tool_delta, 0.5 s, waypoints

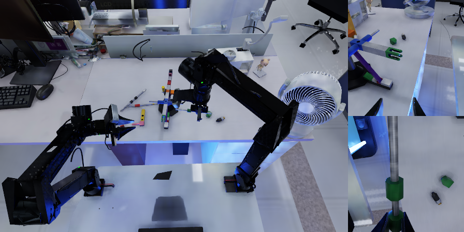R 86 619 424, -1 100 3, 14 -3 99, 12. L -176 666 391, 93 27 26, 27 0 -96, 28. Camera 835, -1 84 54, 100 1 0

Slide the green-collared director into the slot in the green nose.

R594463556498500497488 L500500500500500500501
